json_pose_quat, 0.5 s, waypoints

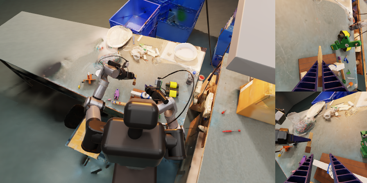R 444 -66 229, 82 39 -42, 20 -88 -43, 40. L 535 46 178, 37 -59 -72, -24 -81 54, 10. Camera -172 -22 1221, 49 3 -87, 8 -100 1
{"right": {"position": [0.444, -0.066, 0.229], "rotation": [0.245, -0.842, 0.021, -0.480], "gripper": 0.040}, "left": {"position": [0.535, 0.046, 0.178], "rotation": [0.307, 0.924, -0.058, 0.219], "gripper": 0.010}}

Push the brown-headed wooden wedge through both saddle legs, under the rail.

{"right": {"position": [0.448, -0.022, 0.200], "rotation": [0.271, -0.855, 0.028, -0.442]}, "left": {"position": [0.532, 0.025, 0.189], "rotation": [0.394, 0.882, -0.055, 0.253], "gripper": 0.000}}
